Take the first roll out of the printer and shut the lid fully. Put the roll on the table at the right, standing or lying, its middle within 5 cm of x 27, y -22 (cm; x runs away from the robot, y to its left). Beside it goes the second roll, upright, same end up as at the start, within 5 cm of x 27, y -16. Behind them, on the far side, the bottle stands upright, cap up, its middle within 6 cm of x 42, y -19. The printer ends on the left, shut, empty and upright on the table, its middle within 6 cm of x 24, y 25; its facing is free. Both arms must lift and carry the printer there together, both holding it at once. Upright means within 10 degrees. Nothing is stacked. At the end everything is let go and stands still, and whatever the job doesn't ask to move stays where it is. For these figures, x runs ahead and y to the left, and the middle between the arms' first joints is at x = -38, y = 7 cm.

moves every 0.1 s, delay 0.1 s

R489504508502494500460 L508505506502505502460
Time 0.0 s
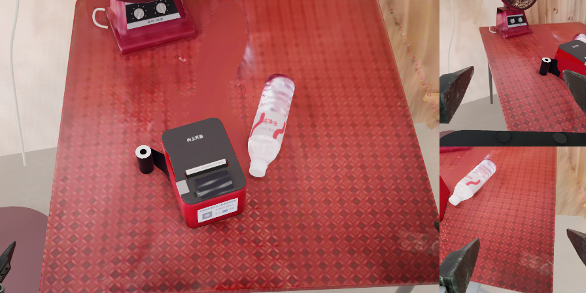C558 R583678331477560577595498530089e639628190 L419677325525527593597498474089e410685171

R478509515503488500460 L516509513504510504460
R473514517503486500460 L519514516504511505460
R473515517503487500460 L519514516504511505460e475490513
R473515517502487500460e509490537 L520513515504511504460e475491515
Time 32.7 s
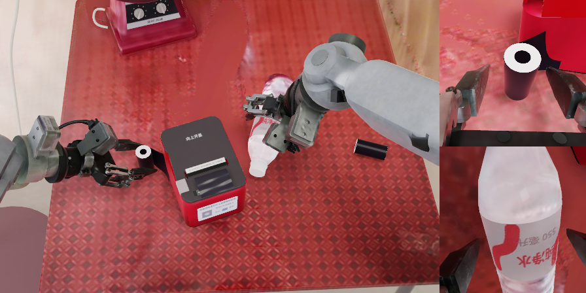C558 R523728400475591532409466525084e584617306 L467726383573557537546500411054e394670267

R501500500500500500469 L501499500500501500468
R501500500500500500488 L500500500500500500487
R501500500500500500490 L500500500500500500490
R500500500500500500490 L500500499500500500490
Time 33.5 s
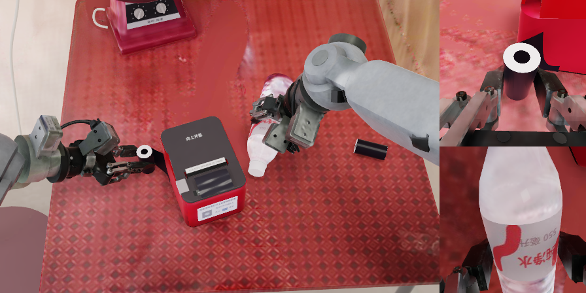C558 R522728399474591532410466525059e585616306 L467725383573557537545500411028e394670267

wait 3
R501478500500506505490 L499476500
R501455501500512509490 L498453500
R501449506501514512490 L502436503
R500456507501513513490 L506436502
R503474504499511511490 L515450501
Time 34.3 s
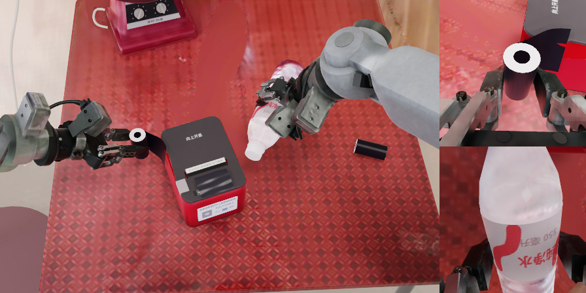C558 R524715400469588536420455539059e592612302 L466709383573558537546499411028e391665267

R503482504499509509490 L521461502501499500490
R501485504499508509490 L526469501501498500490
R502485504499510511490 L532472500501499499490
R503484506499512512490 L535475501501499499490
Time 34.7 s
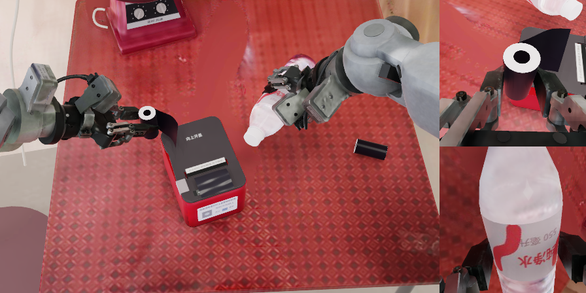C558 R525708401463584539432446550059e599612299 L473695383571558539549499413028e390662269

R502489503499508508490 L525485500
R503490504499508509490 L527488500501499499490
R503488505499511512490 L530490502500497500490
R508488507498513513490 L541490499e510497513
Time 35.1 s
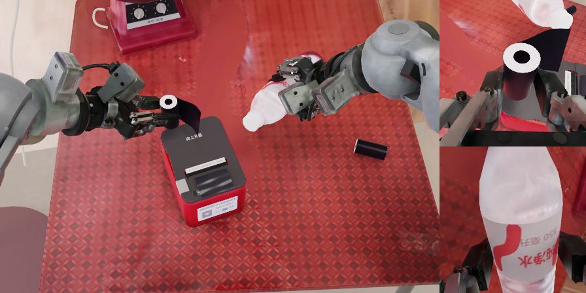C558 R527703403457579544448439560059e604613296 L483689384570558542552500414028e393663272

R507488506498513513490 L540492499501499499490e509495513
R508489508498513514490 L537497501501498501490
R509491507497512514490 L540499498500499500490
R511494509496511514490 L540499499500499500490e507483517
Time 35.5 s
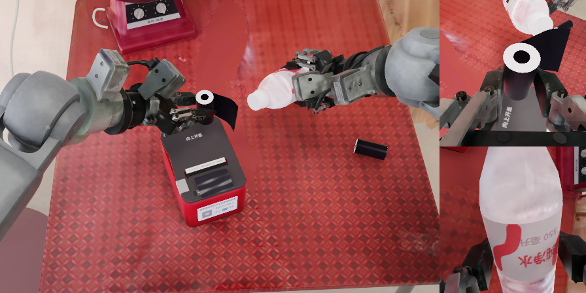C558 R531699405451572550472433569059e610616292 L498687384569557545555500416028e397662277

R511494510496511515490 L537501500500498501490e508482517
R513496511496511515490 L538501500
R514498511496511515490 L539500499500499501490
R515499511496510515490 L538500501e516490517
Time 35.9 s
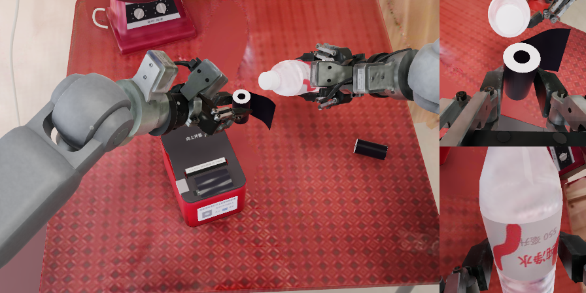C558 R535698409445564554497434575059e614621290 L513686385567557547557500418028e402657283

R515499511496510514490 L536500501500498501490
R515499512495510515490 L536502501
R514498512495510515490 L537504500500498500490
R516500512494509515490 L536508501
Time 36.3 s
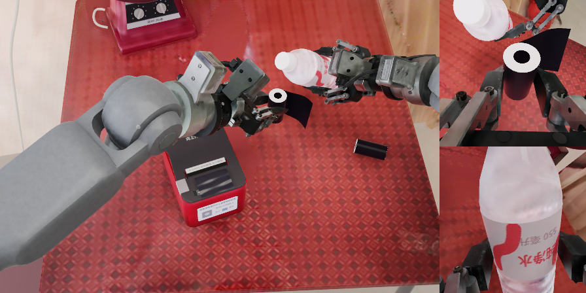C558 R540697412440555558521442578059e616626288 L527686385566557549560500420028e410655289

R515499511494508516490 L535511501500498500490e522497513
R515499512494508516490 L532518502500497500490e521497512
R515500511494508515490e497506502 L530521501500497501490
R514500511494508515490e496504503 L527524500
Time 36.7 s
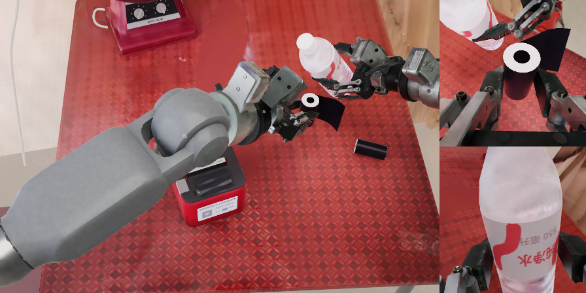C558 R546697416435546560542456579059e617632287 L540691385564557552563500423028e418655294

R513501510494507514490 L526527500499498500490e520501508
R513500511494507515490 L521531502500497500490e518499507
R514499511494506516490 L519532501500497501490
R513498512493505516490 L515534501
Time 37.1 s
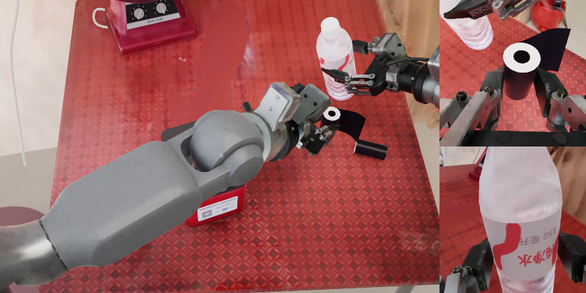C558 R552696420432536563558474577059e615635288 L550701386562557554566500425028e426657296

R514498512493506516490e488509508 L514536500
R511500511494505514490e488506508 L507535500e510501502
R508507506495503509490 L503530500e506498503
R506506506496503508490 L500524501
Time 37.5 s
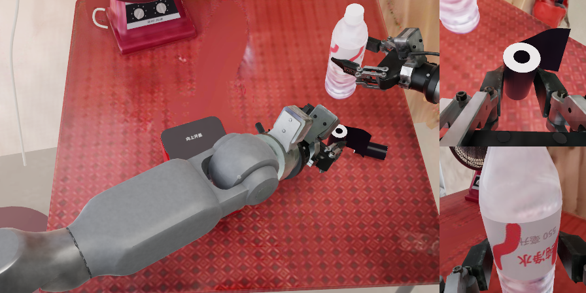C558 R557696423429527565566494575059e612640290 L554714385562557555567499426028e432660296

R503504504498502505490 L501513501
R501506503 L502512499
R498508502e491499507 L502511500
R498509502e490498507 L502513499
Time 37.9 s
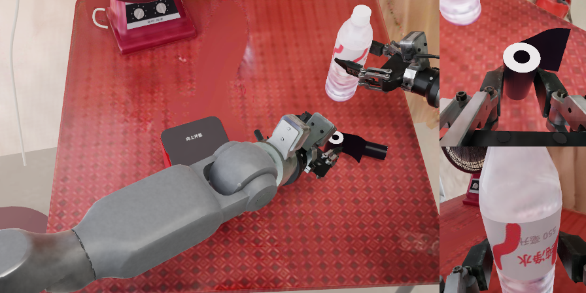C558 R559698424429524566568500573059e610643291 L554719386561557555567499426028e433661296

R498511500 L502511499e503497502
R500505502 L502508499e502496503
R499505502 L500507500
R499506501 L501506501
